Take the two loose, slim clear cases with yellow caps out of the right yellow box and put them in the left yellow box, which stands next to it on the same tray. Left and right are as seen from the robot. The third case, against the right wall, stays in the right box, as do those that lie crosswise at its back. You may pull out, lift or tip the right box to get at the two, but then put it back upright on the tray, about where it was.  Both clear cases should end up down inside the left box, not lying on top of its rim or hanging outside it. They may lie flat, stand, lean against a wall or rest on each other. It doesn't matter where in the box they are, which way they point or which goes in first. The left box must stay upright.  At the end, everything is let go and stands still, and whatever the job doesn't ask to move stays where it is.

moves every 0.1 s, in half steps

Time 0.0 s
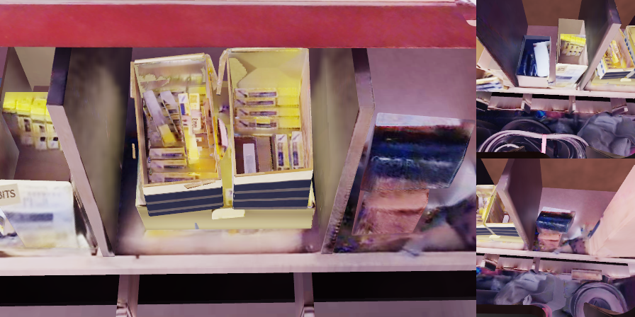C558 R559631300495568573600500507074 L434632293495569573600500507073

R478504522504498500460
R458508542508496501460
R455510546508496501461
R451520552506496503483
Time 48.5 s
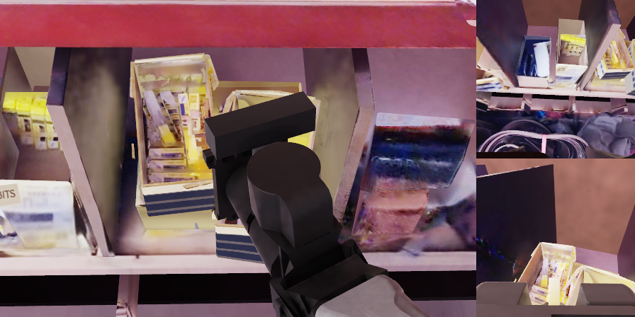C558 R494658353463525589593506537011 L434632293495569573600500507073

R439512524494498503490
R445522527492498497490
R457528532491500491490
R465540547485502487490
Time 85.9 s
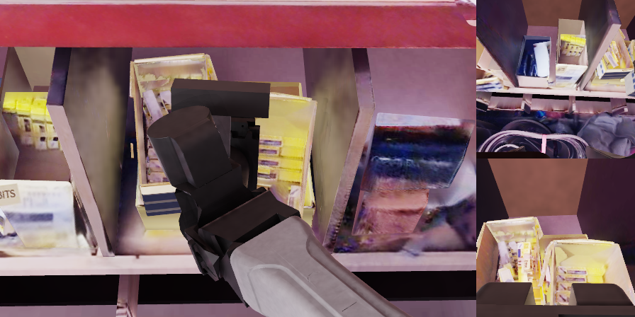C558 R498672358507550586600499493005 L434632293495569573600500507073

R500496500502500498492
hold
hold
hold
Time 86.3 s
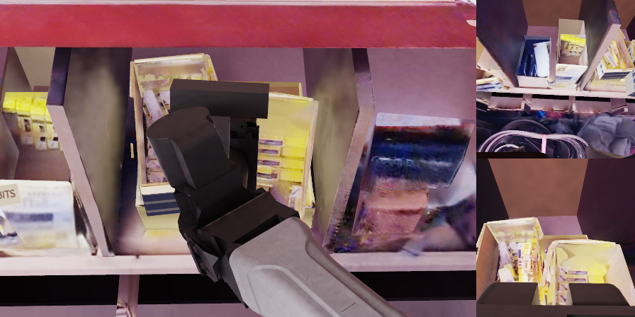C558 R498672358507550587600499493003 L434632293495569573600500507073

R502482500502500496497
R502466500503498494497
R504456502507496491497
R504448504509494489497
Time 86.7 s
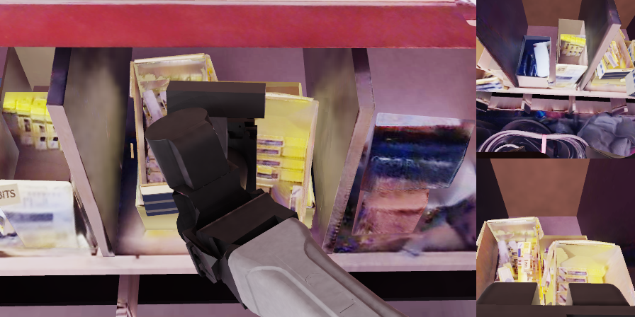C558 R498672357507549587600495494003 L434632293495569573600500507073

R503450506509494491497
R503454508511494495497
R501452508510496499497
R499452508510496501497
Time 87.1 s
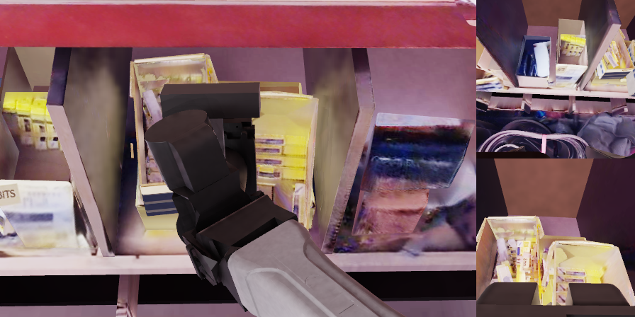C558 R499672357508549587600491496003 L434632293495569573600500507073

R499452508510498501497
R499452508510498503497
R499452508510498503497
R499454508510498505497
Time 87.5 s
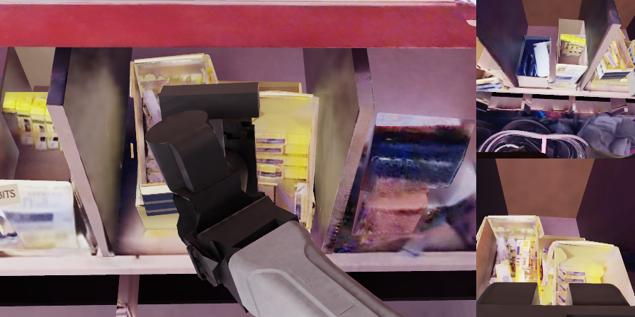C558 R499672357507548587599490497003 L434632293495569573600500507073

R497454508510500505497
R495462510508500505497
R495476508506500505497
R497492506
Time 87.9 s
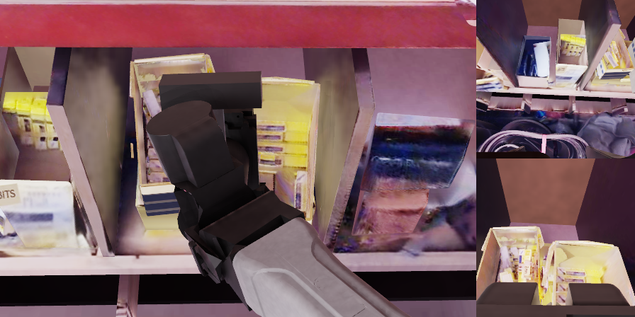C558 R499667358506546589600491497003 L434632293495569573600500507073

R497498506
R497498506
R498500504
R496500504
R496500504
R496500502
R498504502
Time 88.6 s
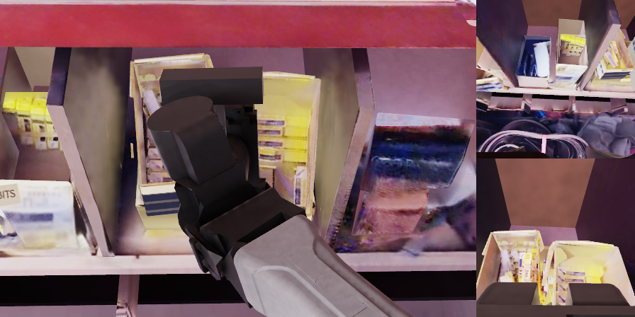C558 R499665359506545589600492497003 L434632293495569573600500507073

R498508498
R498510498
R498510498
R498510498
R498510498
R498510498
R500510498
R500508498
R499510506498496500497
R501510514498494500497
R503510534498490500497
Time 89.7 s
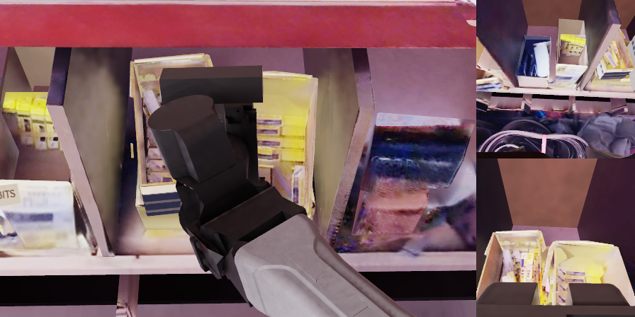C558 R498665359504545589600494498003 L434632293495568573600500507073

R505508551500488498497
R506512563498486496497
R509520559497486494497
R504524539495488493497
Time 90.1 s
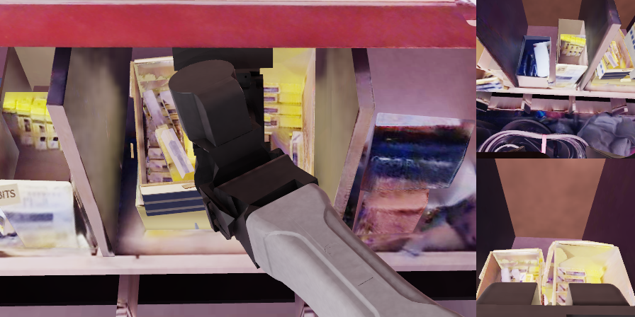C558 R499663370500541591600497502003 L434632293495568573600500507073

R502532526489490491497
R498536520487490491497
R496534520487492491497
R503542510487494493497
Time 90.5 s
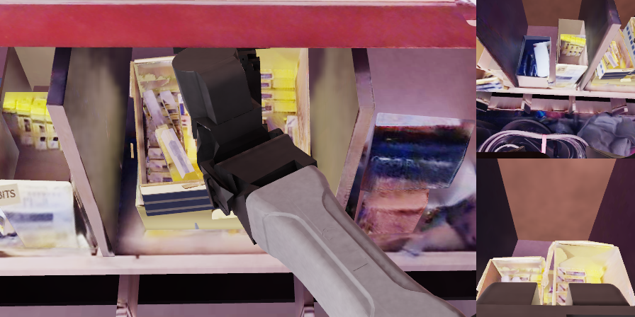C558 R497664375497542591600497505003 L434632293495568573600500507073

R510546503485496493497
R510548499484496495497
R508548497486498497497
R507546495486498499497
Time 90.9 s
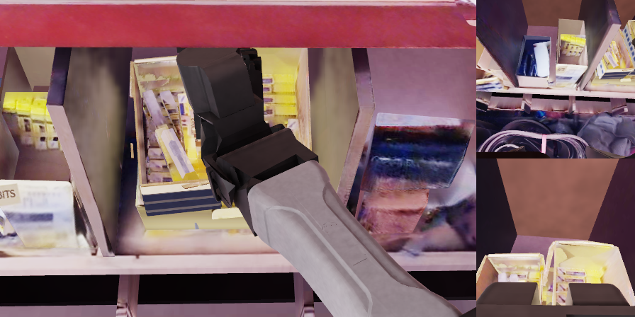C558 R498667376496546589600497506003 L434632293495568573600500507073

R505544494488498503497
R505540494490498503497
R504532496492500501497
R507530495492500499497
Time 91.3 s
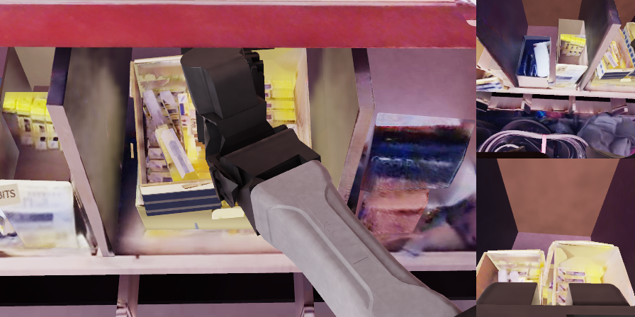C558 R498669376494547588600499507003 L434632293495568573600500507073

R505530494492500499497
R505530494492500497497
R507530495492500497497
R507528495492500497497
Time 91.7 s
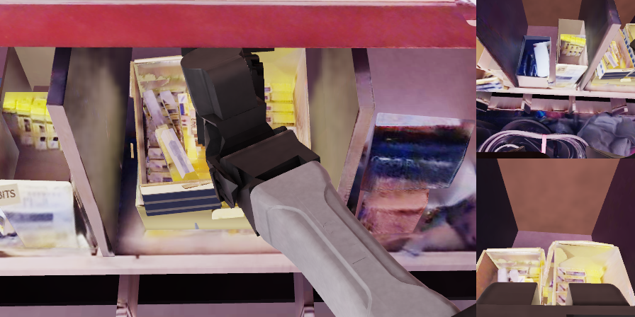C558 R498671376494548588600499507003 L434632293495568573600500507073

R507520495494500497497
R506516497
R504516496
R504514496
R504514496
R504514496
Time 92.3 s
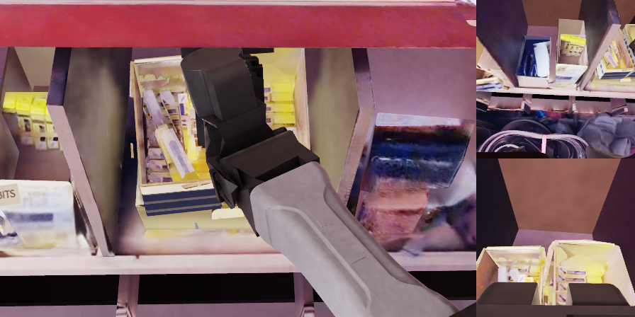C558 R498671376494548587600499508003 L434632293495568573600500507073

R506512497
R506510497
R506510497
R506510497
R506510497
R506510497
R506510497
R506508497
R506508497
R504508496
R504508498
R504508498
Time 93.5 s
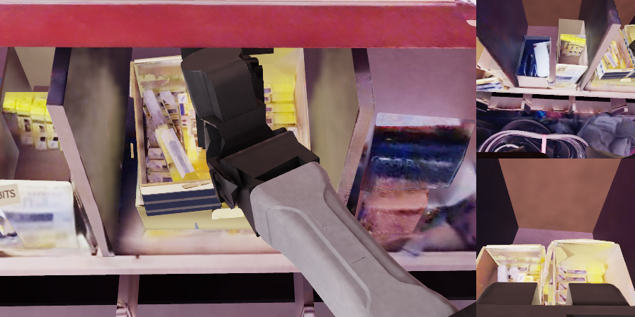C558 R498672376494549587600499508003 L434632293495568573600500507073

R504506498
hold
hold
R502502500500502500514
R502502500500502500509
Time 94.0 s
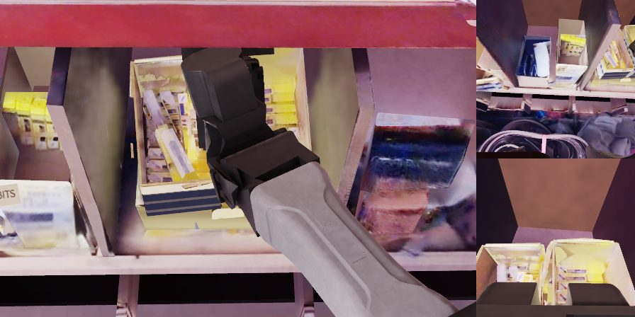C558 R499672375495550586600498507010 L434632293495568573600500507073

R502502500500502500508
R492496501502498502495
R488492501
R488492503
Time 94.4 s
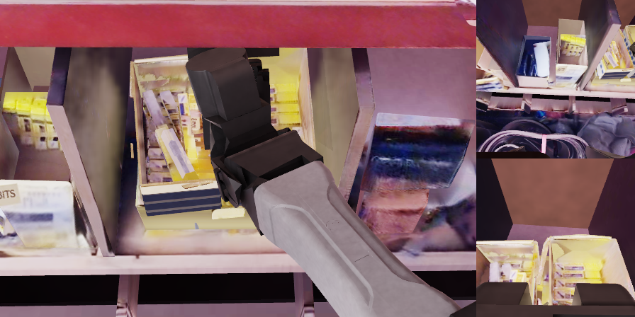C558 R500673375496551586600497506011 L434632293495568573600500507073

R488492503
R488492501
R483456508514496505500
R481422514521496510500
R480408504527496511509
R480396494531494511509
R483396464527492509518
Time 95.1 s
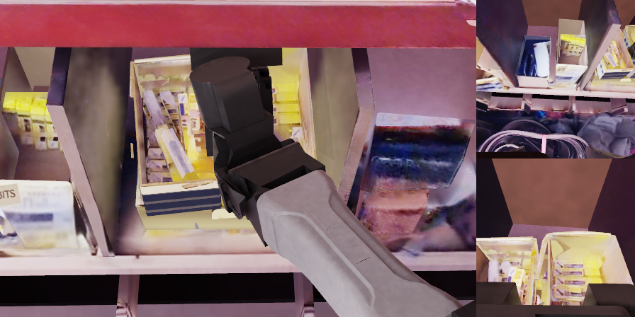C558 R500675374496550587600498506021 L434632293495568573600500507073

R483384448523492508513
R482376434521490510523
R477380426517488510514
R479394444515490509508
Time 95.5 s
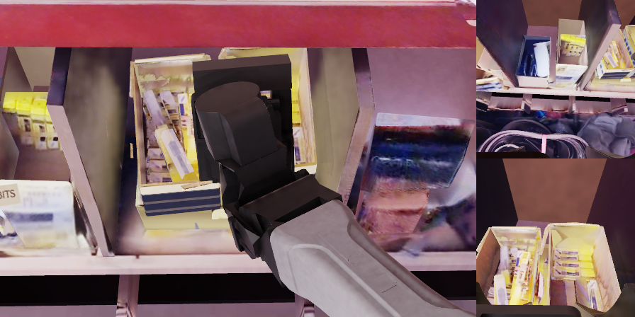C558 R502668362494549587600497509051 L434632293495568573600500507073

R493408445511490509511
R504422440509490509512
R513434423503490506506
R515434423501488506510
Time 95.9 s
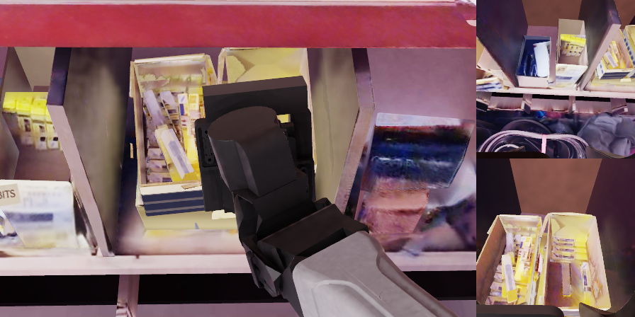C558 R505665350492552585599497511065 L434632293495568573600500507073

R517430427501486508512
R521434424499484508507
R511442443501486506500
R519450444498486504500
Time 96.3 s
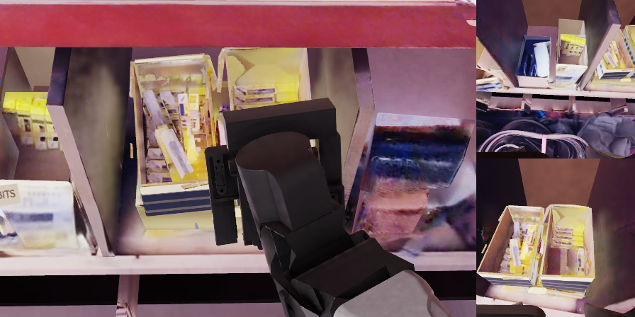C558 R508661340487554583599499516074 L434632293495568573600500507073

R530456441496484502500
R541462430492484499500
R533458443496486500500
R522454454500488502500
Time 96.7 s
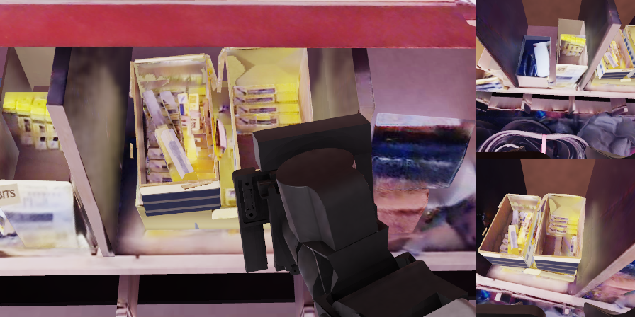C558 R515659332485558580598499520074 L434632293495568573600500507073

R518458459502488502500
R518466458500490502500
R519466464502492502500
R515464469502492502500
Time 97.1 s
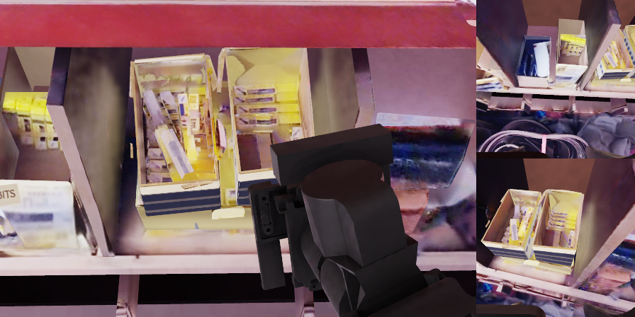C558 R518658327483559579597499522074 L434632293495568573600500507073

R511464473504492502500
R508464475504492502500
R510466477504494502500
R510468477504494502500
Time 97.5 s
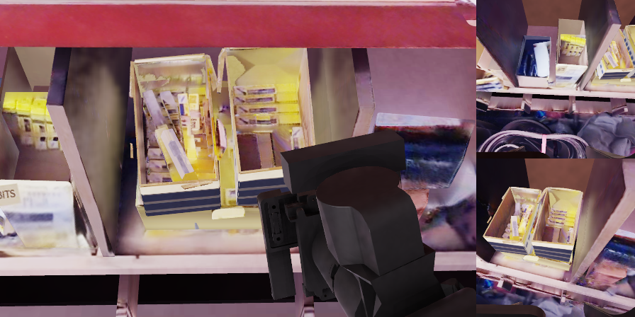C558 R520656324482560578597499523074 L434632293495568573600500507073

R510468479504494502500
R506470482504494502500
R501470486504494504500
R499470490506494505500
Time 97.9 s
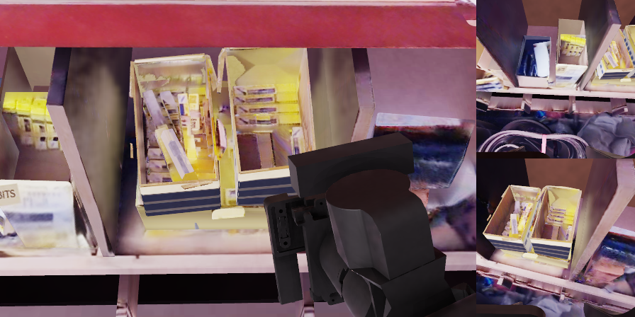C558 R521656323482561577597499524074 L434632293495568573600500507073

R499472490506496503500
R499470490506496503500
R499468492506496503500
R499472494506496503500
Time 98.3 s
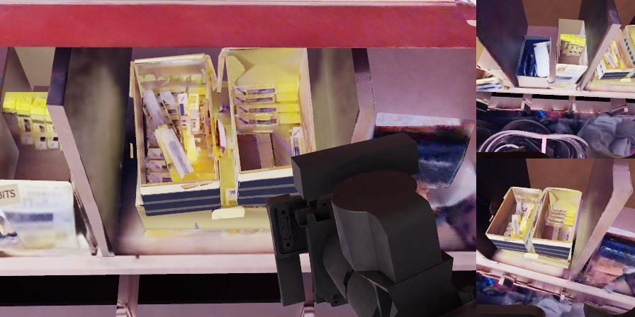C558 R521654322480559578597499525074 L434632293495568573600500507073

R498482496
R498496498
R498506498
R500508498
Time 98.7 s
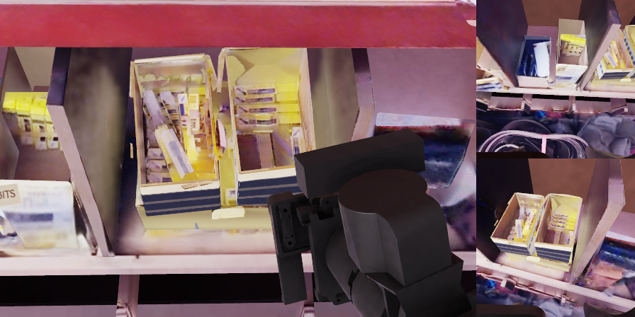C558 R521652322479558579597500526074 L434632293495568573600500507073

R500506500
R500504500
hold
hold
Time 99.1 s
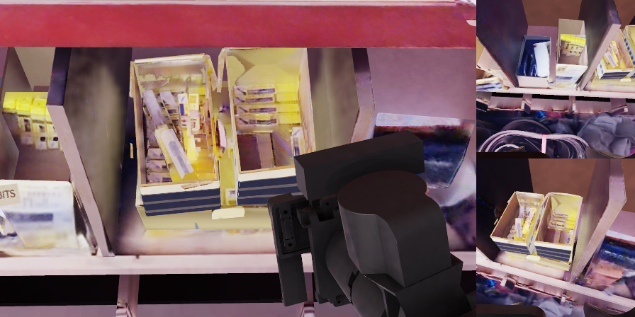C558 R521652322479558578597500526074 L434632293495568573600500507073

hold
hold
hold
hold
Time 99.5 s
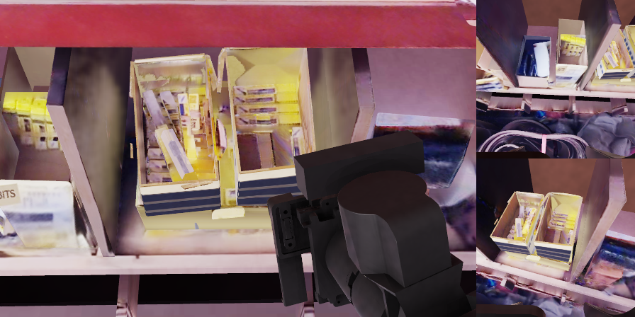C558 R521652322479558578597500526074 L434632293495568573600500507073

hold
hold
hold
hold
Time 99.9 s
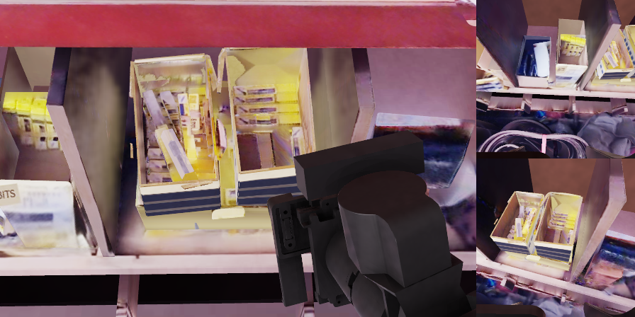C558 R521652322479558578597500526074 L434632293495568573600500507073

done
